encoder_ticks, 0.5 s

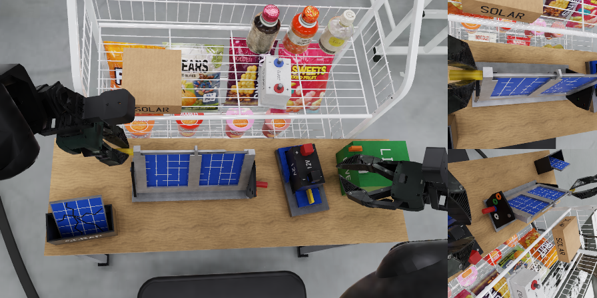R joints 30 -54 0 -131 -23 29 38, 329 -165 100, 32 72 -62, 91 -42 -1, 30. L joints 98 108 67 -102 29 12 -49, 395 285 57, 0 -44 -90, -100 0 1, 13. Camera 133 204 854, 31 -15 -94, -5 -99 14
2391,1430,2044,556,1783,2380,2483,30,3162,3276,2808,891,2384,2185,1489,13

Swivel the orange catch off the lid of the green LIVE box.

2211,1354,2181,584,1883,2454,2529,30,3127,3236,2822,870,2383,2189,1439,32
